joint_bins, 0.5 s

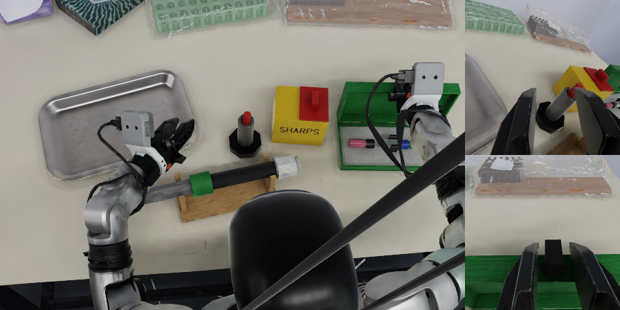R joints -49 -62 36 28 78 14 -10, 447 -314 134, 93 -12 -34, -13 -99 -1, 25. L joints -32 30 12 -11 -59 56 -9, 381 109 159, 79 -59 -16, -48 -76 45, 31. Camera -104 74 908, 48 -5 -87, -11 -99 0

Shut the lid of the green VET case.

127 127 129 128 129 128 129 46 128 128 128 128 128 128 128 97
